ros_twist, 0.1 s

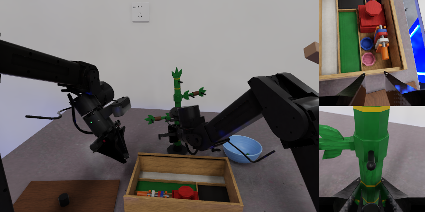R 513 21 90, 86 31 -40, 34 -94 1, 24. L 267 149 137, -9 -56 -83, -99 1 11, 22. Camera -195 -17 478, 92 14 -38, 15 -99 0

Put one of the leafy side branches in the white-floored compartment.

right_twist: {linear: {x: -0.004, y: -0.005, z: 0.000}, angular: {x: -0.01, y: -0.03, z: -0.79}}
right_gripper: {position: 0.013}
left_twist: {linear: {x: -0.005, y: -0.011, z: -0.003}, angular: {x: 0.00, y: 0.00, z: 0.00}}
left_gripper: {position: 0.021}
